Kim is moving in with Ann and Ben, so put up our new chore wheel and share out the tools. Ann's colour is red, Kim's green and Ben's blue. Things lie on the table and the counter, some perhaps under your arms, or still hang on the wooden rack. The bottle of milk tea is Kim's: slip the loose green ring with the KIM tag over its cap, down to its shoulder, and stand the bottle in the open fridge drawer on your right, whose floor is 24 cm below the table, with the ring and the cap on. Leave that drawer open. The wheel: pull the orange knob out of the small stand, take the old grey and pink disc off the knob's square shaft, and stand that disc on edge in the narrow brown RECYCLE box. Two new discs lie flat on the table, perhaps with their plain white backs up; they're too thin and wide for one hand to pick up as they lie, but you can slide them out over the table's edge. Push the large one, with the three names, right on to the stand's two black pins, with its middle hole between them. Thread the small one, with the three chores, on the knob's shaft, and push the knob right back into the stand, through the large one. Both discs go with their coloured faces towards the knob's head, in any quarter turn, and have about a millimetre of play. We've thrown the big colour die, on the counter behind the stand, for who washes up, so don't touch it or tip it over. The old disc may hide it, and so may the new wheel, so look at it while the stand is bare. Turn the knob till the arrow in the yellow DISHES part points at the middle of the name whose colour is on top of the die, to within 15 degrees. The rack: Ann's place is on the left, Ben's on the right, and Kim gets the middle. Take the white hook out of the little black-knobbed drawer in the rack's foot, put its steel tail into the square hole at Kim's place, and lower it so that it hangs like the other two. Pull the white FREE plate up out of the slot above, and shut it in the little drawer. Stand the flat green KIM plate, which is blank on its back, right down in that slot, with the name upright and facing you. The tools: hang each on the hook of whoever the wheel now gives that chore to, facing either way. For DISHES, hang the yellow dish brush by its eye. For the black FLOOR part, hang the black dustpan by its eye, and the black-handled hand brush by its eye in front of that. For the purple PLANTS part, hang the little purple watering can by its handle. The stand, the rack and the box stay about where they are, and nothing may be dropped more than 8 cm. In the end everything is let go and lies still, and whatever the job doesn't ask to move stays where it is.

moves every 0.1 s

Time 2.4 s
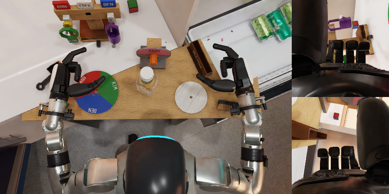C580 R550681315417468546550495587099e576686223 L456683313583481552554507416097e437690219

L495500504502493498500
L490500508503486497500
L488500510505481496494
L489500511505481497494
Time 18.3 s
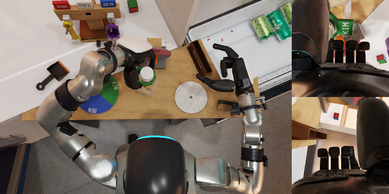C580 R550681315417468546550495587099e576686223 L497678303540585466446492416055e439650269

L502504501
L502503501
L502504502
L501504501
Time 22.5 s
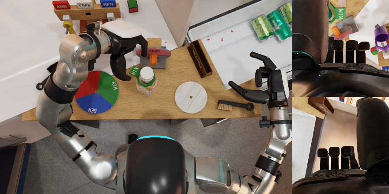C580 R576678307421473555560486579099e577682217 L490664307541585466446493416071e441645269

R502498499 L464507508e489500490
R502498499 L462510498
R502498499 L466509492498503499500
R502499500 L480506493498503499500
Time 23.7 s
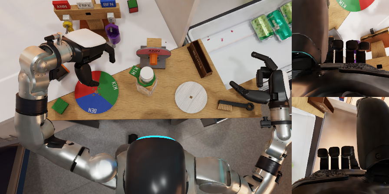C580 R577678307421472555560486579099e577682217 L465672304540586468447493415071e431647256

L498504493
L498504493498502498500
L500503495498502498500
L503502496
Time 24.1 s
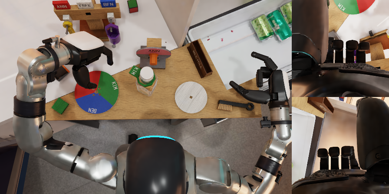C580 R577678307421472555560486579099e577682217 L464673303539586468446493416071e430647255

L503501497
L503501497
L504500497
L503500497
L502501498
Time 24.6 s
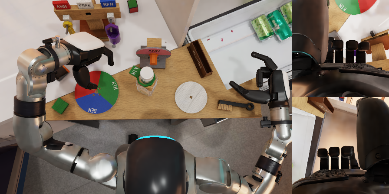C580 R577678307421472555560486579099e577682217 L464673303540585467446493416071e430647255

L501501499
hold
hold
hold
R487495504502492498500
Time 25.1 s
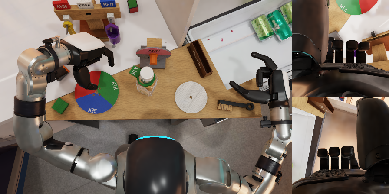C580 R576677307421472554559486579099e577682218 L465673302541585466446493416071e430647255

R475491508505485496500
R467490509507481494493
R465493506506480493493
R464494504505480491500
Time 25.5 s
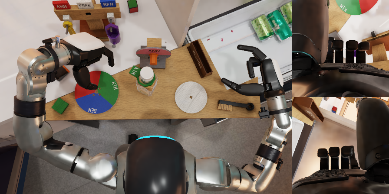C580 R565672310409474532539474589095e579683227 L465673302541585466446493416071e430647255

R463493503505480490500
R463494501504481490496
R462495500504481489500
R462495498503481488500
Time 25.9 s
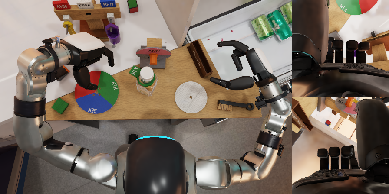C580 R552668311402484508513465593091e581681236 L465673302541585466446493416071e430647255

R463496497504482486500
R464497495503483485495
R464498495503484484495
R464499494502485483495
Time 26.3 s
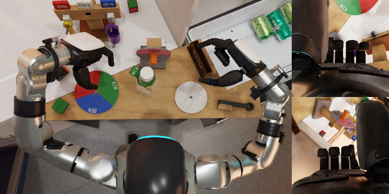C580 R540666309401503487486459590085e581677244 L465673302541585466446493416071e430647255

R464500494501486482500
R466502494500488481500
R468503494500489480500
R470506495499492479496
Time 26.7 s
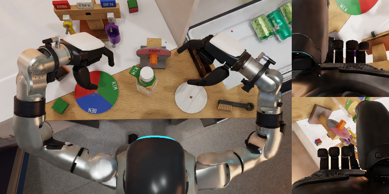C580 R528665307408527472463462585081e582670251 L465673302541585466446493416072e430647255

R472506496499494478500
R474508497498497478500
R476508499497500478500
R479509500496503477500
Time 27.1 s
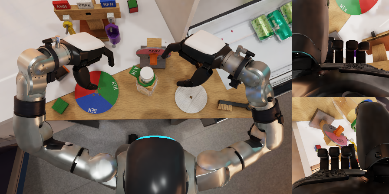C580 R518665304420550466449474582078e580662257 L465673302541585466446493416072e430647255

R482509502496506478500
R490509503496507485500
R493508505496509487500
R493504506497509488500
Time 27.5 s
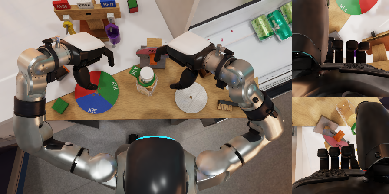C580 R512667303431564468448487585078e577655263 L465673302541585466446493416072e430647255

R492502506498509488500
R496504506498508492500
R497502507498509493500
R496499507499510493500
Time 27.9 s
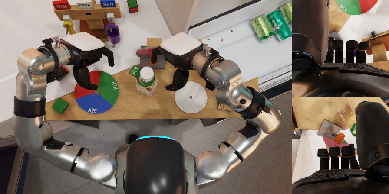C580 R509668302437571470452495588078e573650268 L465673302541585466446493416072e430647255

R494498507499510493500
R495499507499511493500
R497499508499509495500
R500498508501506498500
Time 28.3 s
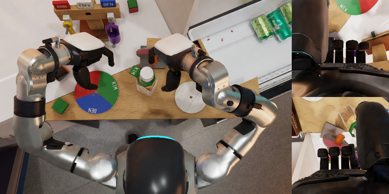C580 R507668302441575472459501591078e568645271 L465673302541585466446493416072e430647255

R501497509502504500500
R501495509503503501500
R500495508503503501500
R500494508503503501500
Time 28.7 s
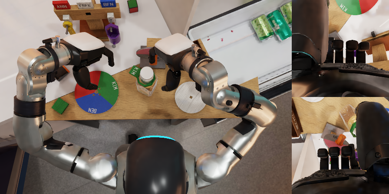C580 R507668303440576473460501592078e568645271 L465673302541585466446493416072e430647255

R500495507502502501500
R500497505
R500498502
hold
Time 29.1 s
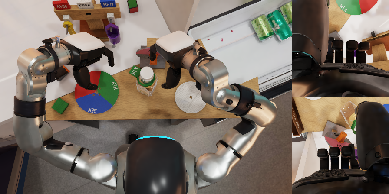C580 R507667304439575475462500592078e568645271 L465673302541585466446493416072e430647255

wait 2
R493503498
R487505497501501500500
R490505498
R492506498
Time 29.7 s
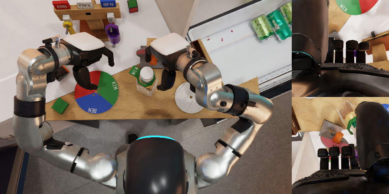C580 R504669303439576476462499592078e566645273 L465673302541585466446493416072e430647255

R493506498
R491506497
R495504498
R495503498
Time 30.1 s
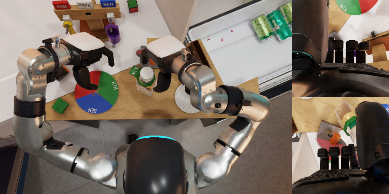C580 R501670302439576476462499592078e564645274 L465673302541585466446493416072e430647255

R495503498
R494504498
R494505498
R495504499
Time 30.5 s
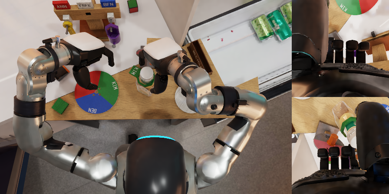C580 R499671301439576476462499592078e562645275 L465673302541585466446493416072e430647255

R498502500
hold
hold
hold
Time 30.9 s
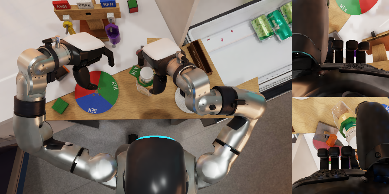C580 R498672301439576476462499593078e562645275 L465673302541585466446493416072e430647255

R500500501500500499460
R500500500500500500460
R500500500500500500475
R500500500500500500492
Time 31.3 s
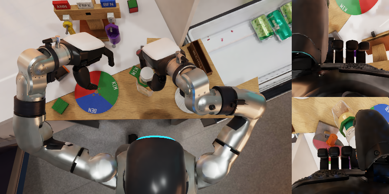C580 R498672301440576476462499593037e562645275 L465673302541585466446493416072e430647255

R500500500500500500493
R501500500500500500493
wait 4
R501486500
R503472500499501501490
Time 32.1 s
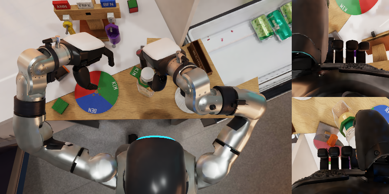C580 R499670301440576475462500592036e563644274 L465673302541585466446493416072e430647255

R516470501499504502490
R528475502499507504490
R537482500499508503490
R524488499499505502490
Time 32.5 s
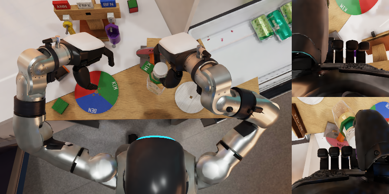C580 R509662302437575480470501595036e568641269 L465673302541585466446493416072e430647255

R524489500500505502490
R528489501499506503490
R537486503499509504490
R525489501499506503490
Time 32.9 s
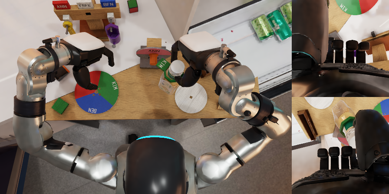C580 R520659302433573485479501598036e574641263 L465673302541585466446493416072e430647255

R525490503499506503490e511496481
R529491504499507503490e511496479
R538490506498509503490
R524492504499505503490
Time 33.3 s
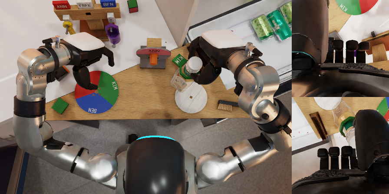C580 R531655304431572491488501599036e578640256 L465673302541585466446493416072e430647255

R525493506498506503490
R529494507498508503490
R538492510499511503490
R528495508499508502490
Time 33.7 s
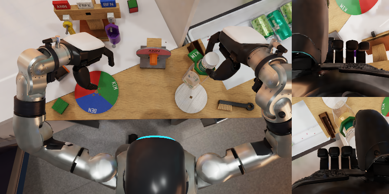C580 R542653306429570497498502600036e579640253 L465673302541585466446493416072e430647255

R527496509499508502490
R530497511498510502490
R538497514499513502490
R528498511499509502490
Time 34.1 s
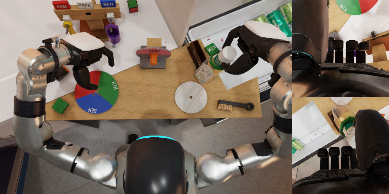C580 R553652310428569505511504599036e579640252 L465673302541585466446493416072e430647255

R527500511499509501490
R529502514499510501490e498495500
R535503518499513501490e497495502
R524503513499509501490
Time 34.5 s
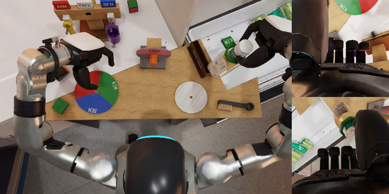C580 R564652315429569514524505597036e579639253 L465673302541585466446493416072e430647255

R523509514499510501490
R525510516500512500490
R528511520501514500490
R528518520500515499490
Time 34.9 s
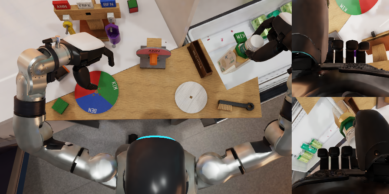C580 R573656320433570524538505592036e578640255 L465673302541585466446493416072e430647255

R526523520500516498490
R523524519500515498490
R518527517501514497490
R515531516501514497490
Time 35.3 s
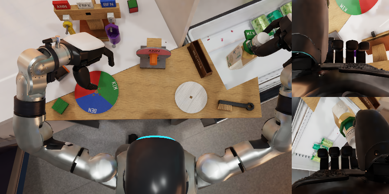C580 R582666326441573535555504583036e578642256 L465673302541585466446493416072e430647255

R513534515501514496490
R507535513502512497490
R505536510502510497490
R503537508502509497490
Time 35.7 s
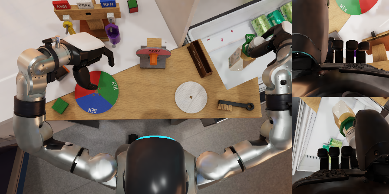C580 R586681330451576542567502574036e579647257 L465673302541585466446493416072e430647255

R499521507503506498490
R499520505503503499490
R499525504
R499533503
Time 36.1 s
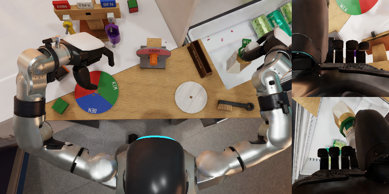C580 R586692330454577544570501571036e580651257 L465673302541585466446493416072e430647255

R496534504
R497532506504499500490
R497531506504499500490
R498531506504499500490
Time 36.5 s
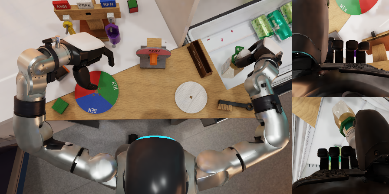C580 R586707329454577544570502571036e581658257 L465673302541585466446493416072e430647255

R498531506503499500490
R498526507503499500490
R501525506503500500490
R502523505503500500490
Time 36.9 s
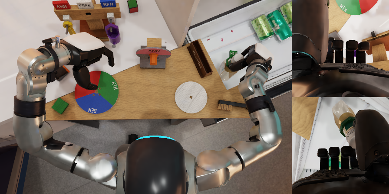C580 R585719330453577543569502572036e580664258 L465673302541585466446493416072e430647255

R501516505503500500490
R501512505
R501510505503500499490
R500510504
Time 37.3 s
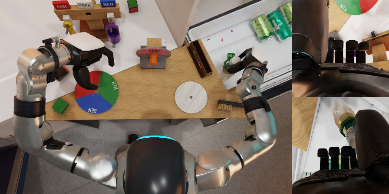C580 R585726330453576544570501572036e579668258 L465673302541585466446493416072e430647255

R501508504
R502506504
R502505504
R502501503
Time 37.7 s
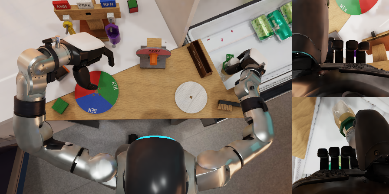C580 R585730330453576545570501571036e578670258 L465673302541585466446493416073e430647255

R501501503
R501502503
R501505503
R502503503
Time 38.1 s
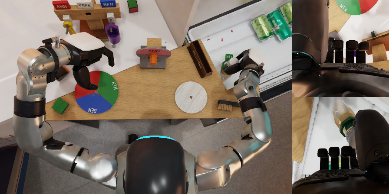C580 R585731331453576546570500572036e578671259 L465673302541585466446493416073e430647255

R502502501
hold
hold
hold
hold
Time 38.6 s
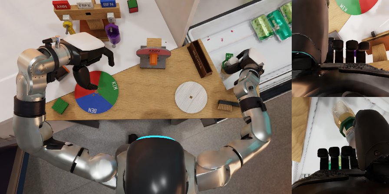C580 R585731332453575546569499572036e578671259 L465673302541585466446493416073e430647255

R501501499
hold
R501501498
hold
hold
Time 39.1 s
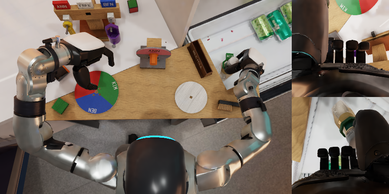C580 R585731332453576546569499572036e578671259 L465673302541585466446493416073e430647255

R501501499499500500540
R500501499499500500540
R500500499500500500527
R498497502501500501509
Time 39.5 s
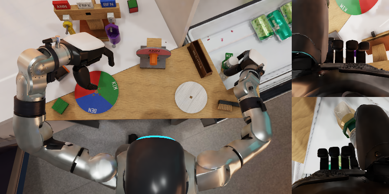C580 R586732331454576545570499572065e578671259 L465673302541585466446493416073e430647255

R498497503501499501505
R498499502
R498499502
R498499502
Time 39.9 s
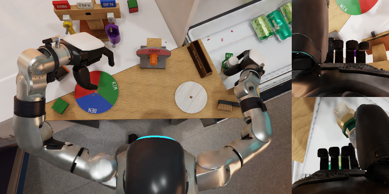C580 R586732331454576545570500572066e578671259 L465673302541585466446493416073e430647255

R498499502
hold
hold
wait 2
R496488504 L503501506506505499496
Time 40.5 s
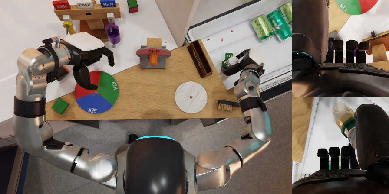C580 R585731331453576545569500572066e578670259 L465673303541585466445493417073e430648255

R492475508 L505502513512510499500
R490467509 L506502517516513498500
R491468507 L506500518518514497500
R489468505500497500494 L504500515517512496493
